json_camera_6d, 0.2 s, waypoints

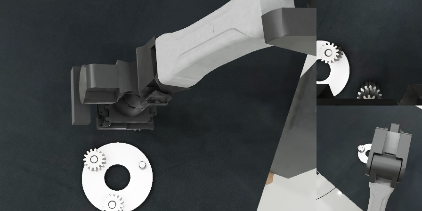R -37 15 885, -32 26 91, -7 -97 25, 38. Camera 916, 0 -25 -97
{"arm": {"position": [-0.037, 0.015, 0.885], "rotation": [-0.944, -0.015, -0.330, -0.071, -0.966, 0.247], "gripper": 0.038}}

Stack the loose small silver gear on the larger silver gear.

{"arm": {"position": [-0.037, 0.015, 0.885], "rotation": [-0.944, -0.015, -0.330, -0.071, -0.966, 0.247], "gripper": 0.051}}
